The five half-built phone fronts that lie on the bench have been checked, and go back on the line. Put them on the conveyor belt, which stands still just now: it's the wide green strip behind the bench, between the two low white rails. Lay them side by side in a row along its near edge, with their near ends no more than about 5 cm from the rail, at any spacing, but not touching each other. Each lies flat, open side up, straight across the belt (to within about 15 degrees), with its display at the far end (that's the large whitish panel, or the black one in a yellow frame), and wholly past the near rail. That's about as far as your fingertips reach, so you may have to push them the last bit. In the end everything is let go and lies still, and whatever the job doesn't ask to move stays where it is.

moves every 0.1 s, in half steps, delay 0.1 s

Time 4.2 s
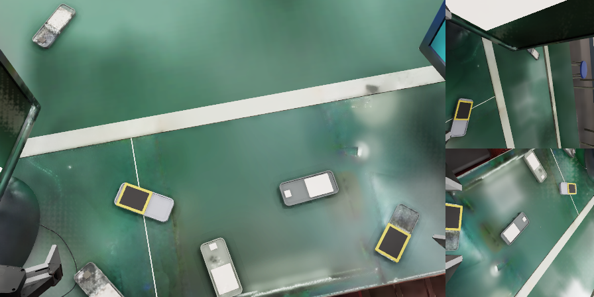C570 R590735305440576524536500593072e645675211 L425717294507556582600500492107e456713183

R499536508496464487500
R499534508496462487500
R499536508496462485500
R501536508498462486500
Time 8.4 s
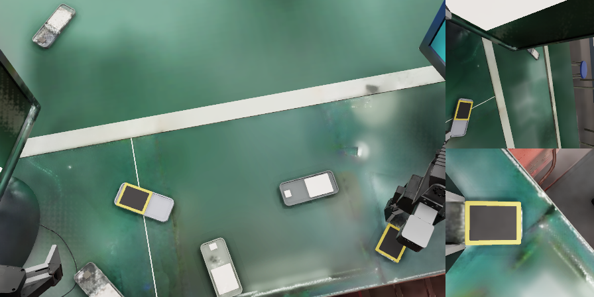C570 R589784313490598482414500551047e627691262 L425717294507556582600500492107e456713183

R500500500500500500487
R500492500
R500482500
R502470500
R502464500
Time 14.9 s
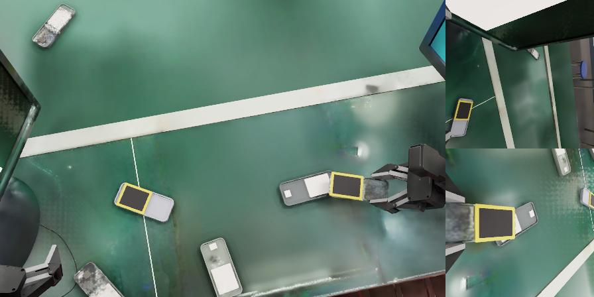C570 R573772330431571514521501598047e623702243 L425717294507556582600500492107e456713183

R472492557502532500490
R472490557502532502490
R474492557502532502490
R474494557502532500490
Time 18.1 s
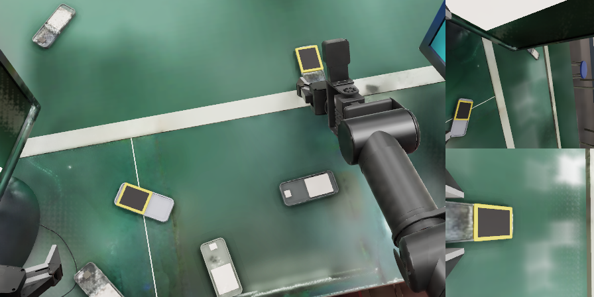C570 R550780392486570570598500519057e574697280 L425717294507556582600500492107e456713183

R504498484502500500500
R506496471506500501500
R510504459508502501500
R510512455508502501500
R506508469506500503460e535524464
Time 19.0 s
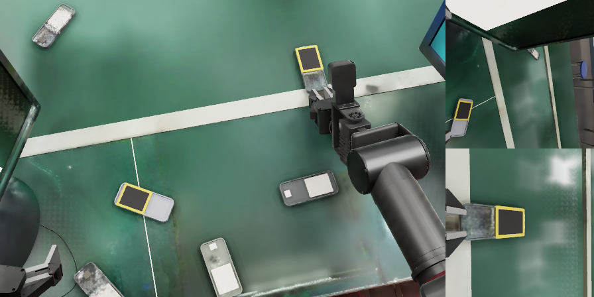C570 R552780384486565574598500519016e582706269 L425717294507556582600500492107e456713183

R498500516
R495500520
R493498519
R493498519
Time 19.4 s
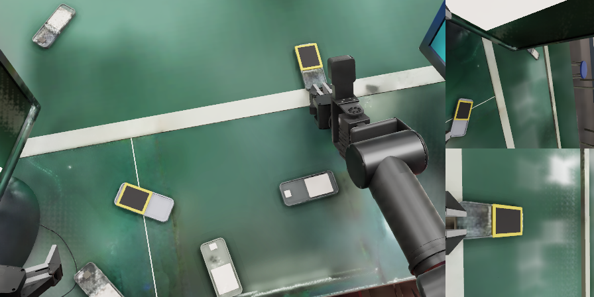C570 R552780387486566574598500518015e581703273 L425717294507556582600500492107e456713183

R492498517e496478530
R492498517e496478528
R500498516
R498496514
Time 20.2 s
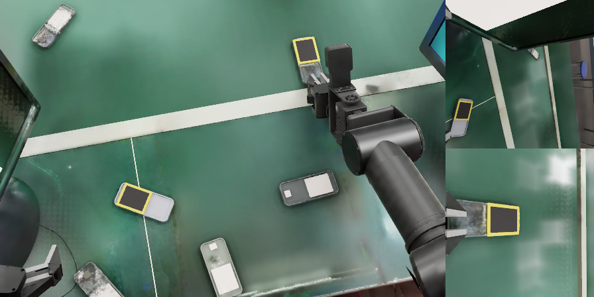C570 R551779393486565574598500518015e577697280 L425717294507556582600500492107e456713183

R495500507
R495502503
R496502499
R496502497
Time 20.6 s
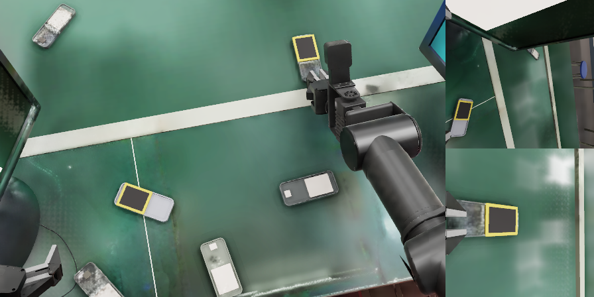C570 R551779394486565574598500518015e575695282 L425717294507556582600500492107e456713183

R496502497
hold
hold
R496488481
R497474463
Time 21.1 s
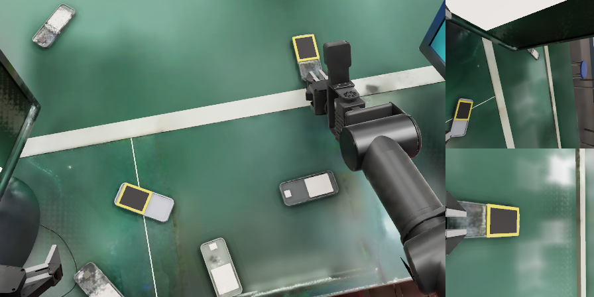C570 R549778393486566574598500518015e578697279 L425717294507556582600500492107e456713183

R495472451
R489478448
R478480451500492500540
R474480452500484500540e546512470
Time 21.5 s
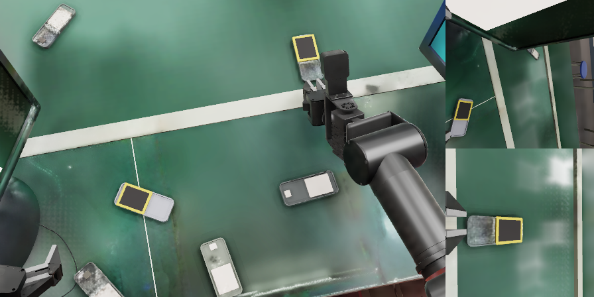C570 R546772383484566574598500521026e586705269 L425717294507556582600500492107e456713183

R472484454500484500540e545506478
R470486455500482498528
R462488456498482498516
R461488458498484500507
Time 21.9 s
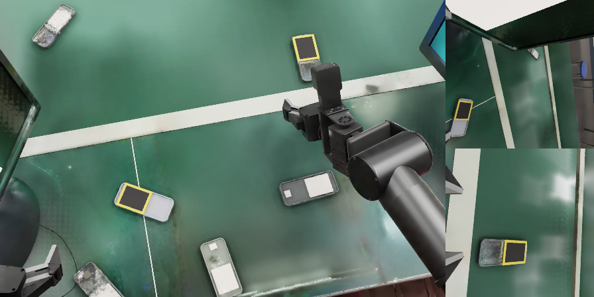C570 R539769374476566571595500533071e593707264 L425717294507556582600500492107e456713183

R459490460500484500500
R459492460500482500500
R457494462498482500500
R458492464498484498500
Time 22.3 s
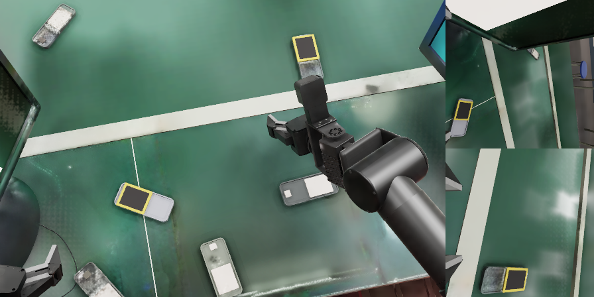C570 R530767366467567567590500544072e595708262 L425717294507556582600500492107e456713183

R456492464500484500500
R455494464500482500500
R456498464498482498500
R454496465498484498500
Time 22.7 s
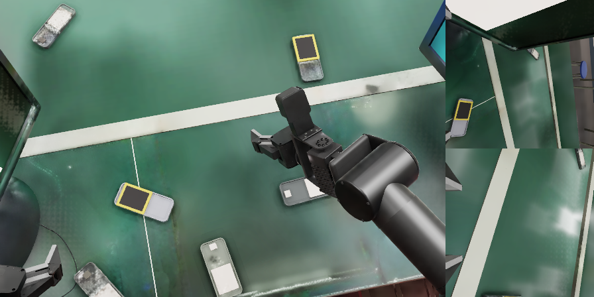C570 R521766358460568562584500554072e595708261 L425717294507556582600500492107e456713183

R454492467500484500500
R450494467500482500500
R450496467500482500500
R450496469500484500500
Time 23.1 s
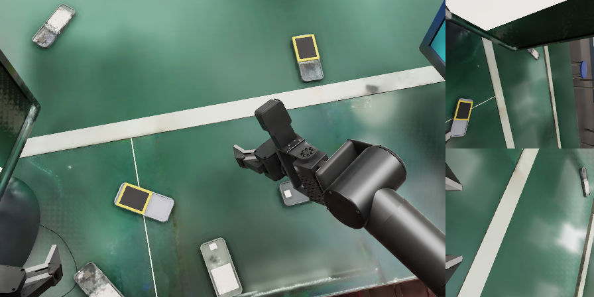C570 R511766351453568556577500564072e594708262 L425717294507556582600500492107e456713183

R450496467500484500500
R448496467500482500500
R450498469500482498500
R450498469500484498500
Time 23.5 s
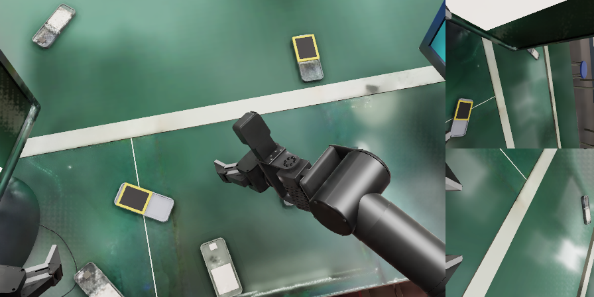C570 R501765344447569550568500573072e592708263 L425717294507556582600500492107e456713183

R450500469500484500500
R450502469500482500500
R451502471500484498500
R449502471500484498500
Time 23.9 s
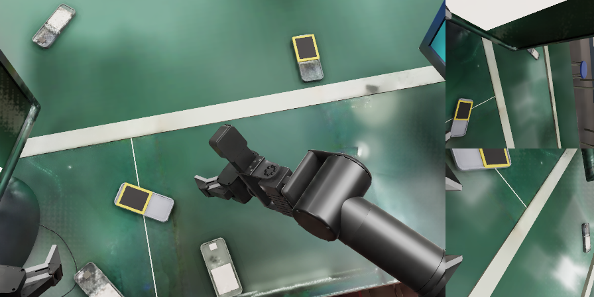C570 R491766338442569543559500580072e588707265 L425717294507556582600500492107e456713183

R450504469498482500500
R452504469498482500500
R451504471500484498500
R449504471502484498500
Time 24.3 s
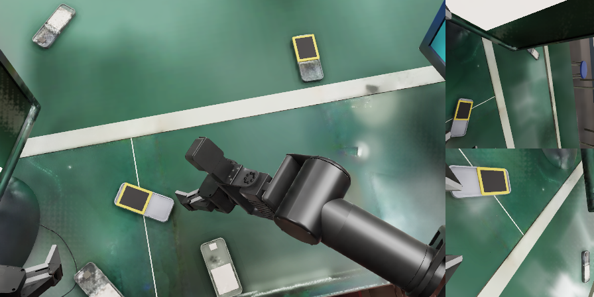C570 R481767331438570535549500587072e584706268 L425717294507556582600500492107e456713183

R453506473500484500500e479488519
R463508477500488500500e483488520
R474506484500490498500
R483502492500494500500
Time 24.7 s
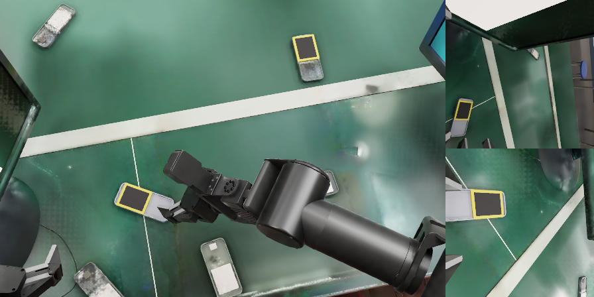C570 R473769325435570529541500591072e580705270 L425717294507556582600500492107e456713183

R487502494500496500500
R487506492500494498500
R485504490
R489502494502496500500
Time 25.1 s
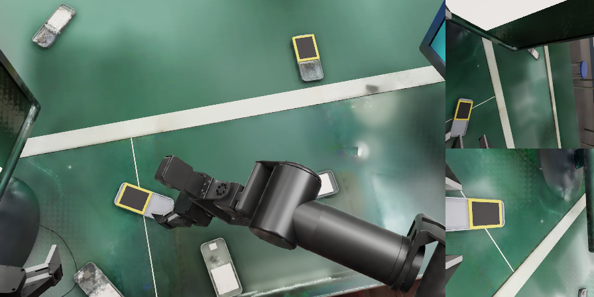C570 R471769324434571526537500593072e578704271 L425717294507556582600500492107e456713183

R491502495
R493504495500498500500e498490514
R491502495500496500500e498488516
R498504502
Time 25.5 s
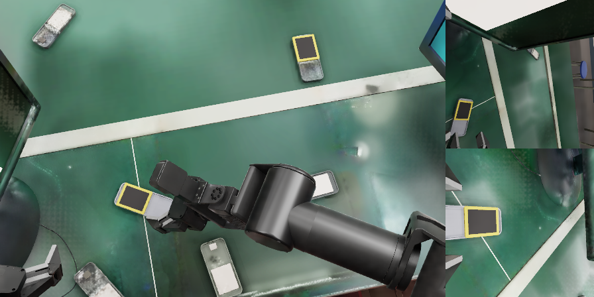C570 R468770322433570525535500594072e577704272 L425717294507556582600500492107e456713183

R496504499
hold
hold
hold
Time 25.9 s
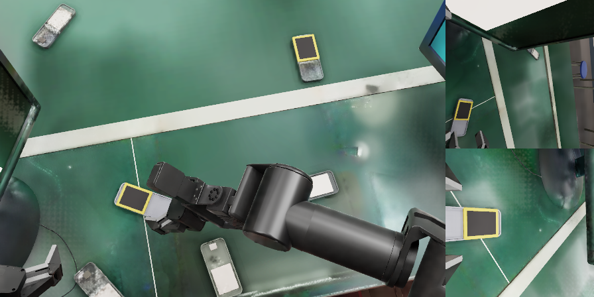C570 R468770321433570525535500594072e576703273 L425717294507556582600500492107e456713183

hold
R500514502500498500500
R500530502
R500548500
R498550498
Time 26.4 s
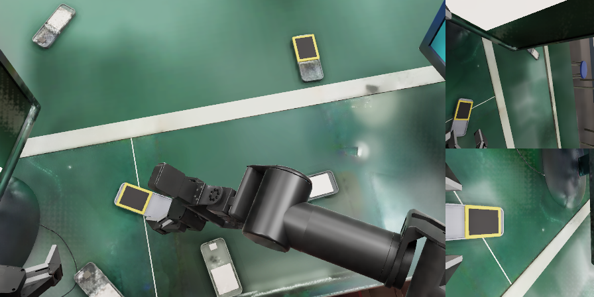C570 R467775323433570525534499594072e574703272 L425717294507556582600500492107e456713183

R501538494
R501520496
R500512498
R500508498500498500462e499494510
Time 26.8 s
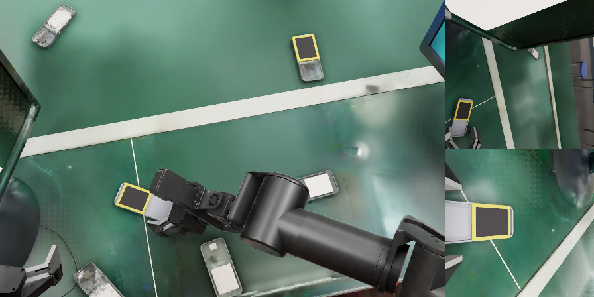C570 R467781322433570524534500594072e572704272 L425717294507556582600500492107e456713183

R500504498498498500462e501494510
R503500505500498498473
R504502501500500500486
R502502500500500500486
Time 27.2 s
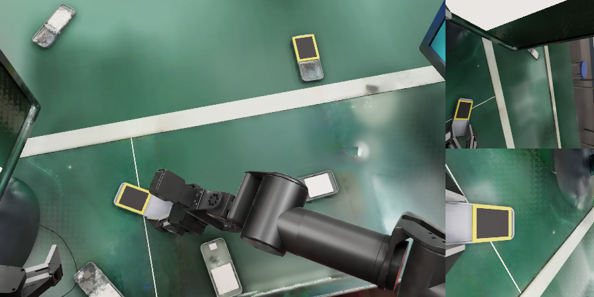C570 R467781322433570523533500594049e571703272 L425717294507556582600500492107e456713183

R502502500500500500486
R502492500
R502480500
R500462502
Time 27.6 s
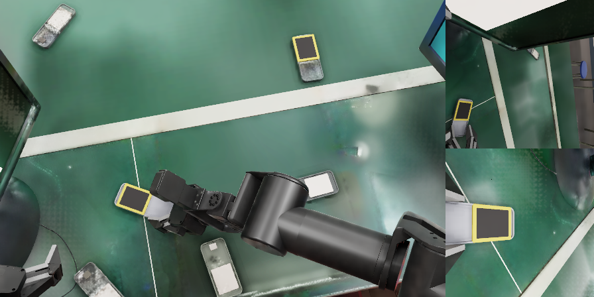C570 R468780321433571523533500594049e573703273 L425717294507556582600500492107e456713183

R497450504
R497466504
R497486504
R500496502
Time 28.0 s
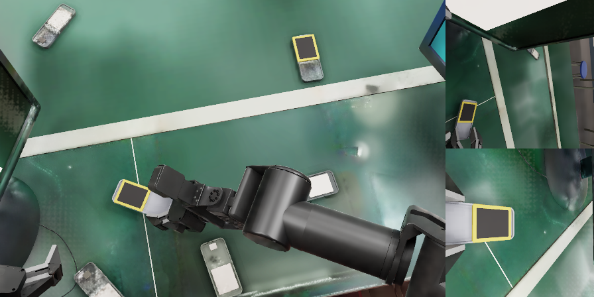C570 R468774321433571523533500594049e575702274 L425717294507556582600500492107e456713183

R500496502
R500496502
R498496502
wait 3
R511494512500506500490
R523490525500512500490
R538492533500518500490
R544494536498520500490
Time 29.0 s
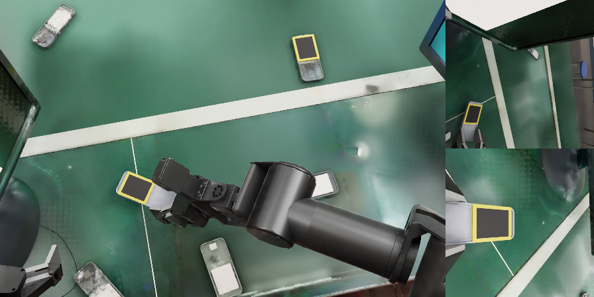C570 R471772326435570529540500591049e578703274 L425717294507556582600500492107e456713183

R545494536498520500490
R547494539500522500490
R547498537500522500490
R546500535498520500490
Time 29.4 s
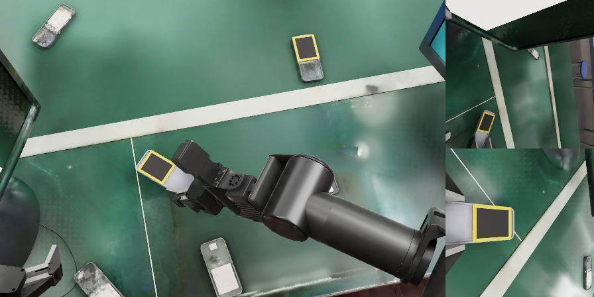C570 R481770334440570539554500584049e582704272 L425717294507556582600500492107e456713183

R545500536498520500490
R547498537500520500490
R548500535500522500490
R547502537500522500490
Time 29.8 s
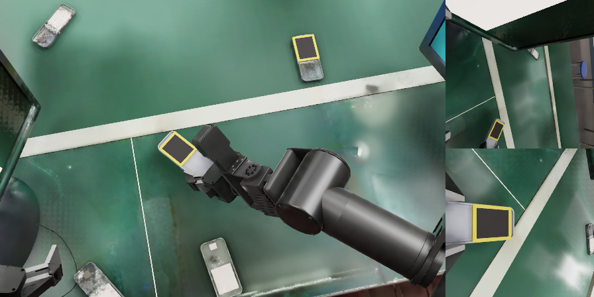C570 R490770342447570547566500575049e585704271 L425717294507556582600500492107e456713183

R545502536498520500490e514498502
R547502537498520500490e514496504
R549502541500520498490
R549504541500522498490
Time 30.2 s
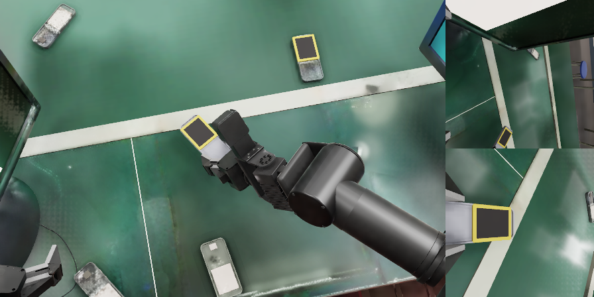C570 R499769350454570554576500565049e588704271 L425717294507556582600500492107e456713183

R547508539500522500490
R545508536500522500490
R545508536498522500490
R543506538498520502490
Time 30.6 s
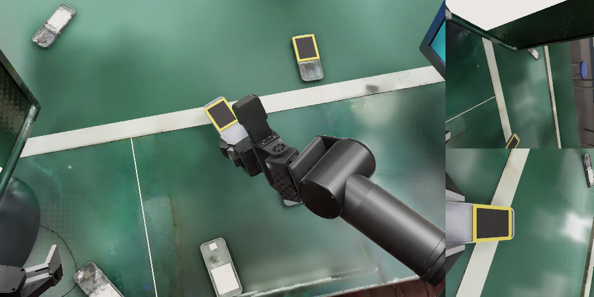C570 R508770358464571561586500552049e588704270 L425717294507556582600500492107e456713183

R543506540500520500490
R543508538500522500490
R539508538500522500490
R541508540500520500490
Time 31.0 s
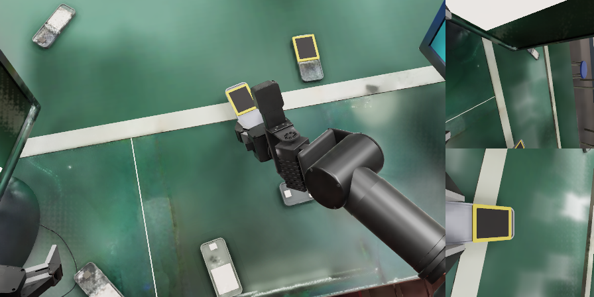C570 R517771367473570566593500538049e586704271 L425717294507556582600500492107e456713183

R539510542500520500490
R540510544500522500490
R536512543498516500490
R536512545500512500490e486480528
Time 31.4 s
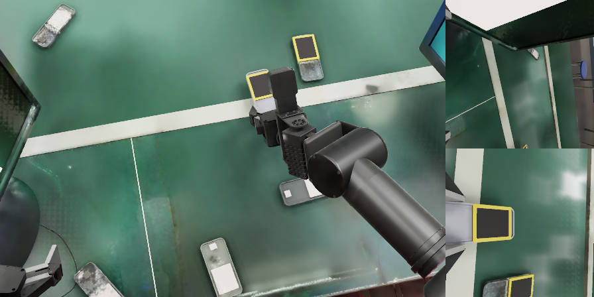C570 R525774375482571568597500525049e583702274 L425717294507556582600500492107e456713183

R534514547500506500490
R530518545
R523518539
R512516534
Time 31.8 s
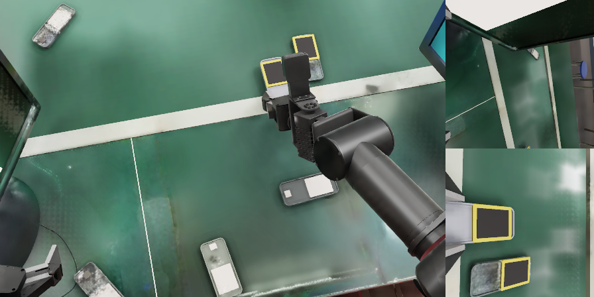C570 R532777384484571569597501522049e578698280 L425717294507556582600500492107e456713183

R505514523
R502510516
R499508510
R497506506
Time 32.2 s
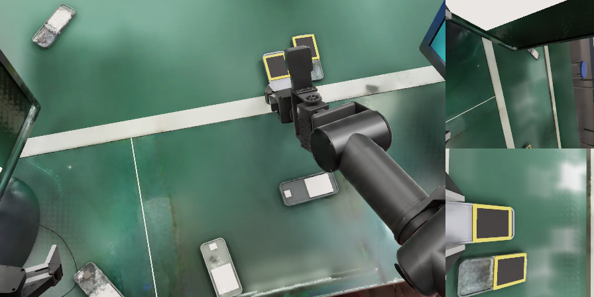C570 R532779388484571569598500522049e572694283 L425717294507556582600500492107e456713183

R497504504500500500514
R498502502500500500511
R500502500500500500508
hold
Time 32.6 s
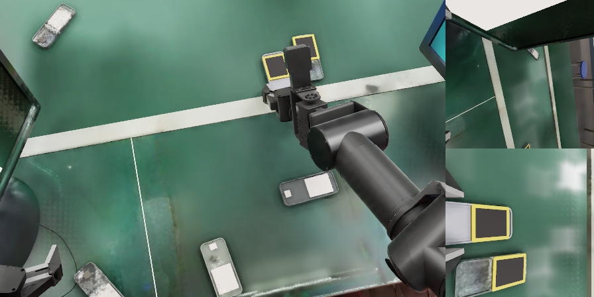C570 R532779388484571569598501522059e570692284 L425717294507556582600500492107e456713183

hold
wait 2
R502498484504500501500
R506496469508500501500
R514508457508500501500
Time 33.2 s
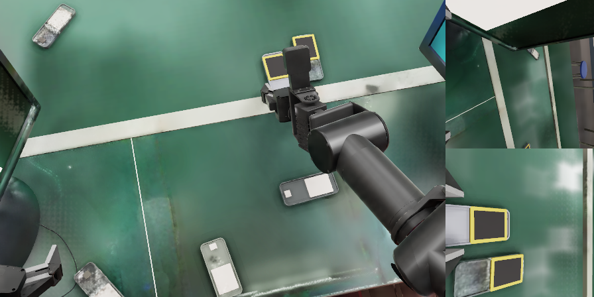C570 R532778386484568571598500522059e574695281 L425717294507556582600500492107e456713183

R514512456506500501500e559530466
R508508469504500503460e543514482
R507506481502498498460
R503502492502498498467
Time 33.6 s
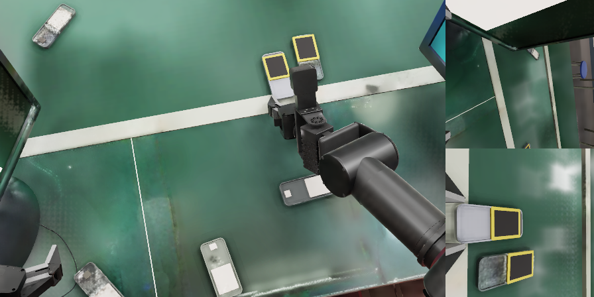C570 R534779380484566574598500522029e583701276 L425717294507556582600500492107e456713183

R501500496500500500486
R501502506500500500495
R498502516
R497498522
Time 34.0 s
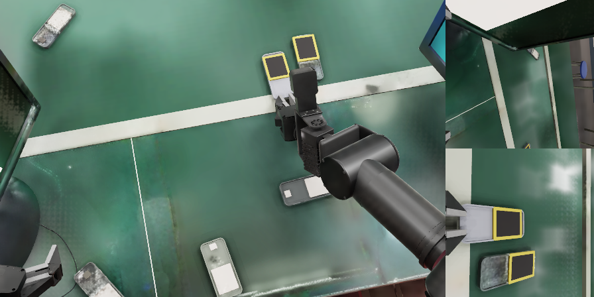C570 R534780381483565574598500522016e582700277 L425717294507556582600500492107e456713183

R495496522
R495498522
R495500520
R498500518
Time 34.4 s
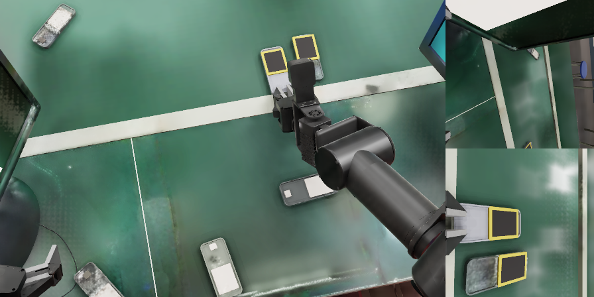C570 R532779386483565574598500522016e577698280 L425717294507556582600500492107e456713183

R498500516
R498500512
R497498508
R499498506
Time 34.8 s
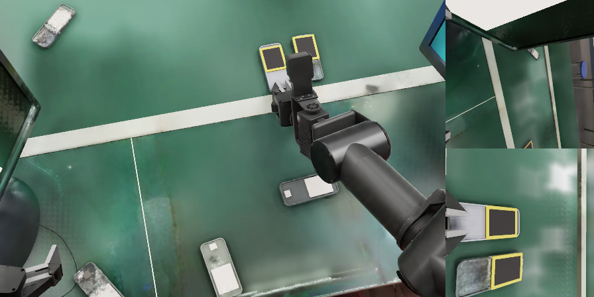C570 R532779388483565574598500522016e572695282 L425717294507556582600500492107e456713183

R499500508
R499500510
R499500508
R499500506
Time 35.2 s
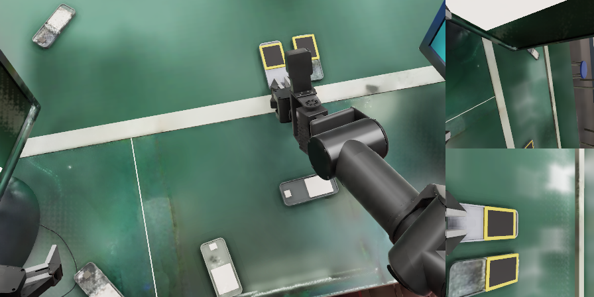C570 R532778390483565574598500522015e569693284 L425717294507556582600500492107e456713183

hold
hold
hold
hold
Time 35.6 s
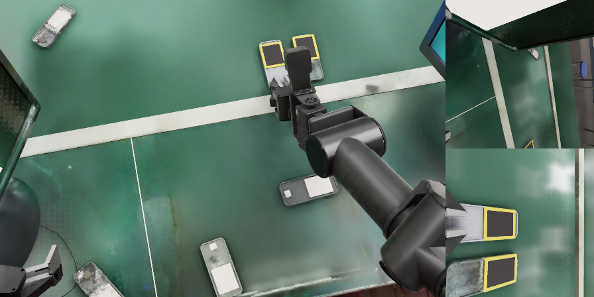C570 R531778390483565574598500522015e570693284 L425717294507556582600500492107e456713183

R507492491
R514482484
R535454464500500500540
R547432450500500500540
R556416443502498500540
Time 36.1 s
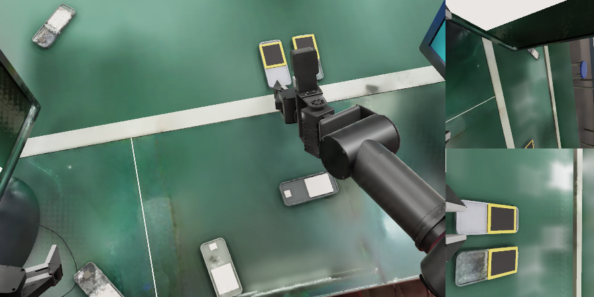C570 R537770384484566574598500521045e588697278 L425717294507556582600500492107e456713183

R556418441500498500540
R554418443500500500540
R554416445502500500536
R554418445502500500521
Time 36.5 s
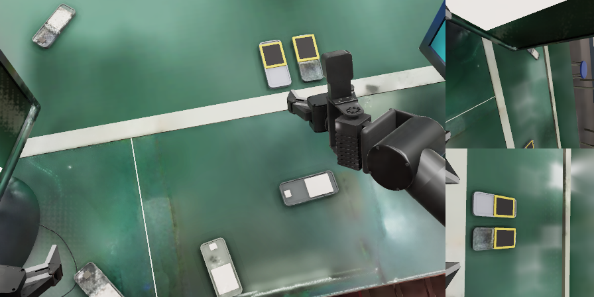C570 R547752372484566573598500522097e611697270 L425717294507556582600500492107e456713183

R556420445500500500509
R556418447
R556416447e567474455
R556416447e563470454
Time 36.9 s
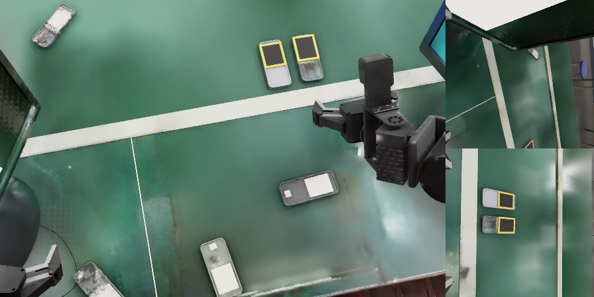C570 R558736361484566573598500522106e626691262 L425717294507556582600500492107e456713183

R554418445
R548434456
R537448467
R521472483
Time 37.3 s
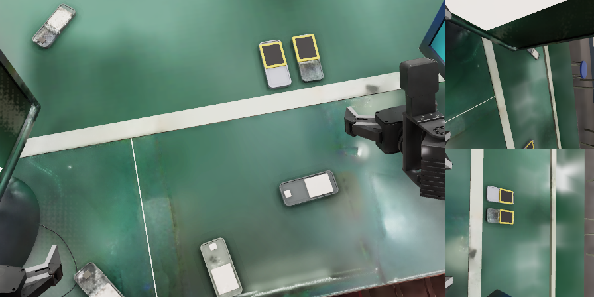C570 R567722351483566573598500522106e636685255 L425717294507556582600500492107e456713183

R509490495
hold
hold
R502496502
